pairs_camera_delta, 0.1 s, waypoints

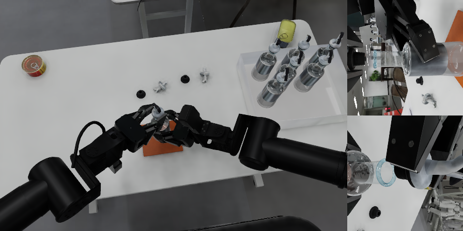R -45 28 844, -84 -16 52, 38 -86 34, 58. L -45 -5 742, 66 -51 55, -71 -65 26, 34. Camera 879, 0 -37 -93

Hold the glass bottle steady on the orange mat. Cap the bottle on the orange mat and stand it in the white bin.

R: position x=+0 y=+0 z=+0 rotation rx=+0.0 ry=+0.0 rz=-0.1 grip=-41 | L: position x=+0 y=+4 z=+9 rotation rx=-0.8 ry=-0.1 rz=+0.2 grip=-34
